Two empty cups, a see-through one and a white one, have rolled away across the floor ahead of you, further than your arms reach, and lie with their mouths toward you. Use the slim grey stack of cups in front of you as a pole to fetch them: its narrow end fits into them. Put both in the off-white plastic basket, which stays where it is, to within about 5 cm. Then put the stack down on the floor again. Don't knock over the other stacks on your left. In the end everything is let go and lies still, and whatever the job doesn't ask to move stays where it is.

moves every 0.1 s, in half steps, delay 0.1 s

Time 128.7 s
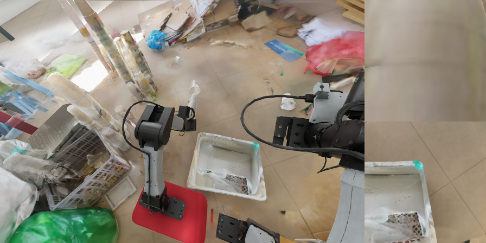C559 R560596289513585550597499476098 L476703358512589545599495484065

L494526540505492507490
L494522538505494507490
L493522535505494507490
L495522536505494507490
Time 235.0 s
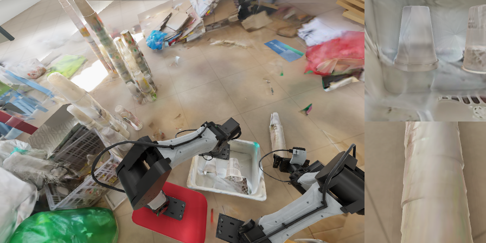C559 R602704305507563577599504487098 L507665298503600507598498478078

R511454496499502492500
R501492492
R496500489
R497498491
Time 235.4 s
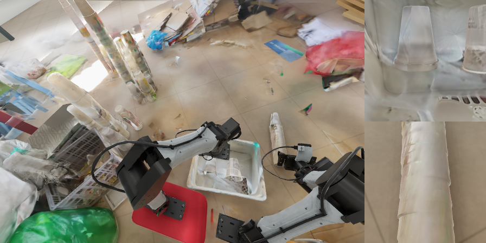C559 R604699306510562578599500487098 L507665298503600507598498478078

R497498491
R501496494
R504492499
R506492499
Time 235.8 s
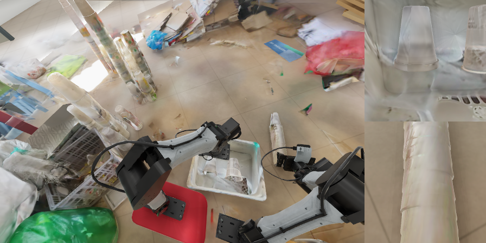C559 R603699305510564577599501487098 L507665298503600507598498478078

R504494499
R502496498
hold
hold
